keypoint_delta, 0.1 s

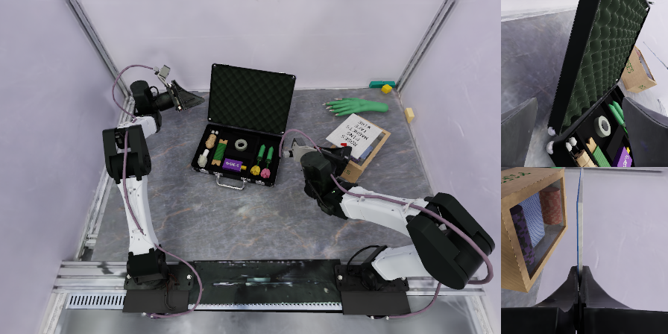R 260 684 446, 42 20 89, 14 -98 15, 4. L -211 737 706, 89 1 46, 32 -73 -60, 84. Camera 859, -2 87 50, 100 3 0

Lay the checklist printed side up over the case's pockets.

R461496494490501503488510503 L500500500501497498499504503
